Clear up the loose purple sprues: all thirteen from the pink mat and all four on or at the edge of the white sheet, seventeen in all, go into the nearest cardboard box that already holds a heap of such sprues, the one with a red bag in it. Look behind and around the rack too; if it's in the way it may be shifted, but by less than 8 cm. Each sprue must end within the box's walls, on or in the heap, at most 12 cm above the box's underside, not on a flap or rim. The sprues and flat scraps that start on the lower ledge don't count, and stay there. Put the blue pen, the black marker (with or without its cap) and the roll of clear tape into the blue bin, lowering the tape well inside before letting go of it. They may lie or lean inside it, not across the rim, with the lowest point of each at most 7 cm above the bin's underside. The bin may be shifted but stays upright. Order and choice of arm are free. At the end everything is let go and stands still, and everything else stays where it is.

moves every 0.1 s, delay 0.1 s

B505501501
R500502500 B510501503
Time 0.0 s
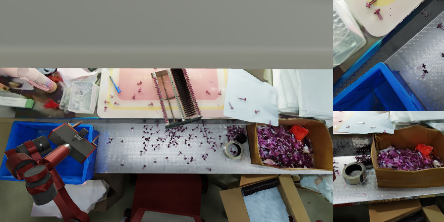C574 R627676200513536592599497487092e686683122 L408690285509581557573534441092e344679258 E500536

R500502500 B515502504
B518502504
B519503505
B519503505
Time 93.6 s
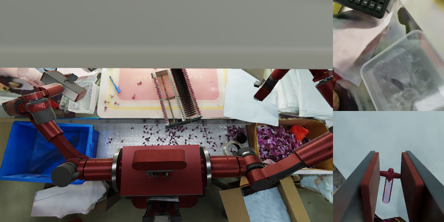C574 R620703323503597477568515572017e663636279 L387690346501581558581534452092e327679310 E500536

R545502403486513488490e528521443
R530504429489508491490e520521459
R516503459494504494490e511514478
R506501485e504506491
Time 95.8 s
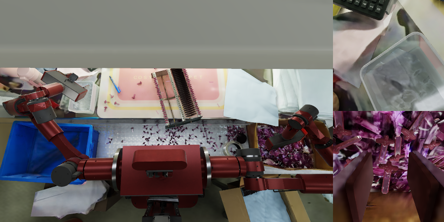C574 R654739269528592473593481530032e688680234 L388690347501581558581534451092e328679310 E500536

hold
hold
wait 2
R500492502e499495501
R498470510500500503500e496475504
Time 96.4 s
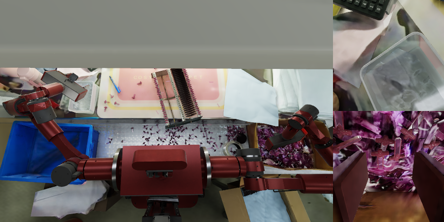C574 R654738269528592473593481530037e687678235 L388690347501581558581534451092e328679310 E500536

R492443521500499506500e491449510
R481420531501496507500e483430520
R464406539501491509500e473421530
R446404541501485512500e464421538
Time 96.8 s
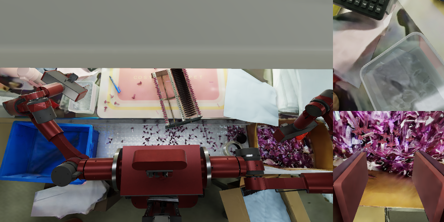C574 R648711279520595474593490535037e682657241 L388690347501581558581534451092e328679310 E500536

R431410539502481513500e458430541
R426423532501481513500e456441542
R435442521500483511500e462458535
R459467511499489506500e475476522
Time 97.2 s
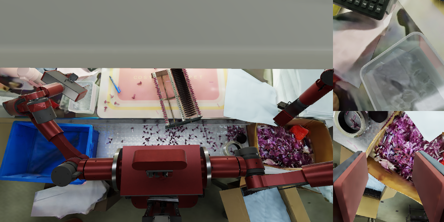C574 R619675293507597479581507559036e666630256 L388690347501581558581534451092e327679310 E500536

R484488504500496502500e490491509
R497498501
hold
hold
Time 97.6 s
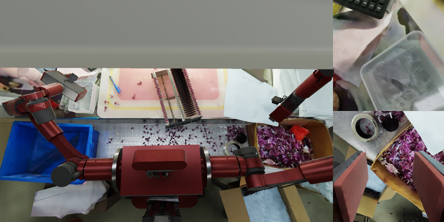C574 R611669296505598479576510564036e659624262 L387690347501581558581534452092e327679310 E500536

hold
R498499504501499500500e498499503
R492494517504497499500e491493511
R483488534507494498500e480486521
R472483550510491497500e469481532
R460480564513488496500e458480542
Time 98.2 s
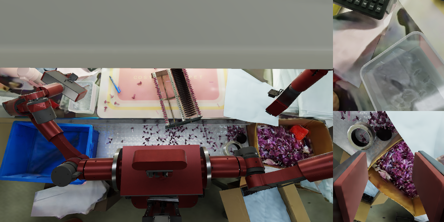C574 R606665306507599487572504570036e653621268 L388690347501581558581534451092e327679310 E500536

R445479573514484496500e448482551
R429480579514481497500e437487559
R414486579513479499500e430496562
R401495577511477501500e422506563
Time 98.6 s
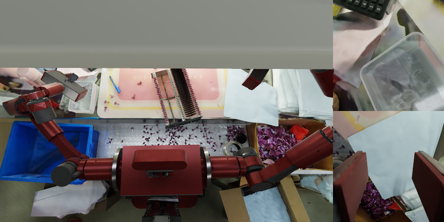C574 R574656342511598514548482586036e625616292 L388690347501581558581534451092e328679310 E500536

R391505569509476503500e416517560
R385517558506477504500e412528555
R382530547502478505500e408537548
R386543533498480506500e410544537
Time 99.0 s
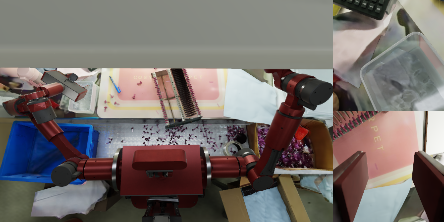C574 R525661367497597525516476596036e589626314 L388690347501581558581534451092e327679310 E500536

R392555517495481505500e413549525
R402563504492483504500e419551515
R414567492490486503500e427549505
R428567482490488502500e439544497
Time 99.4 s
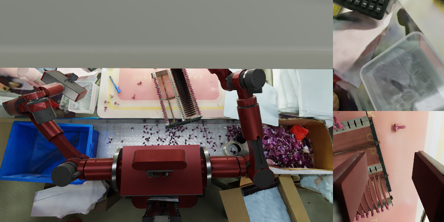C574 R483686370485598513493486599036e555645322 L388690347501581558581534451092e327679310 E500536

R442563476490489502500e451537493
R455553474491491501500e461530491
R469539478493494500500e470522490
R483523486496496500500e482513493
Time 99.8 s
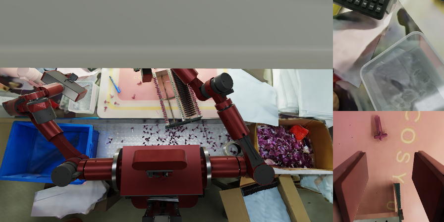C574 R463709360483599498479499598036e538658319 L388690347501581558581534452092e327679310 E500536

R494509494e493505497
R499502499
hold
hold
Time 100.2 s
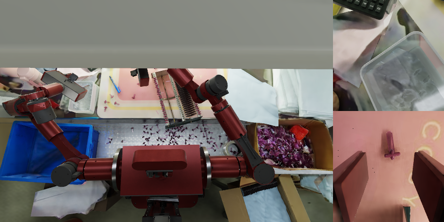C574 R462711359483599496477500597036e535660318 L388690347501581558581534452092e327679310 E500536

hold
R499505501e495500496
R497510502e493503496
R497512501e493508498
R497512500
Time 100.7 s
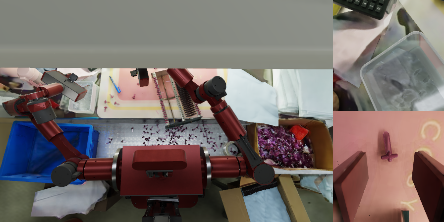C574 R461714359483599497478500598036e535660318 L388690347501581558581534452092e327679310 E500536

R498507500e494507499
R498506500e495508500
R498509500e497510502
R499508500499500499500e497508502
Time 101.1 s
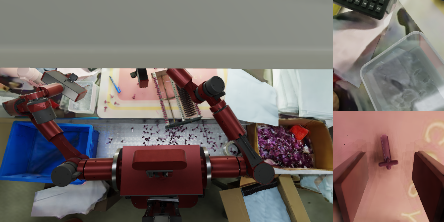C574 R460717359483599496478500597036e534662318 L388690347501581558581534452092e327679310 E500536

R499505500e496506500
R499504499
R500503499500500500464
R500501500500500500464
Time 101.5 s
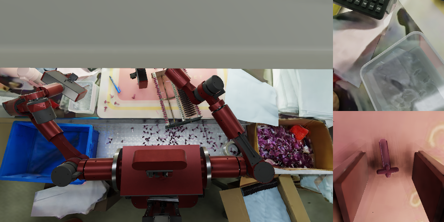C574 R459720359484599496478500597027e533665319 L388690347501581558581534452092e327679310 E500536

R500500500500500500484
R500500500500500500484
R500500500500500500484
R501494500
R502489501
R502489501
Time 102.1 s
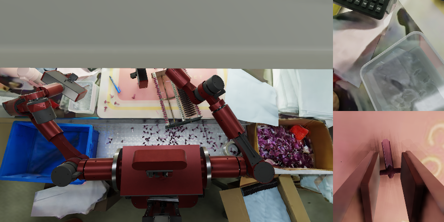C574 R460718360484599496478500597017e533664318 L388690347501581558581534452092e327679310 E500536

R502489500
R502487500
R502488500
R501495500
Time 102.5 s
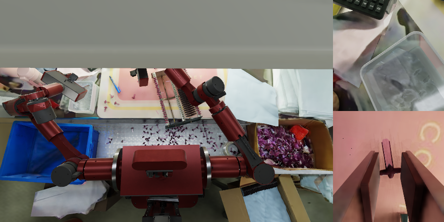C574 R461713360484599496478500597017e532660315 L388690347501581558581534452092e327679310 E500536

hold
hold
hold
R502496502e504500503
R509486506502502500490e511495506
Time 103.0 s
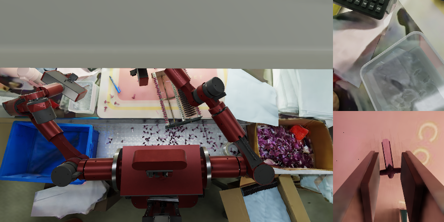C574 R461712360484599496478500597017e532658315 L388690347501581558581534452092e327679310 E500536

R520474511505504499490e521488510
R531463514506504498490e528480510
R542456513506505496490e535475510
R555454509507507494490e544470509
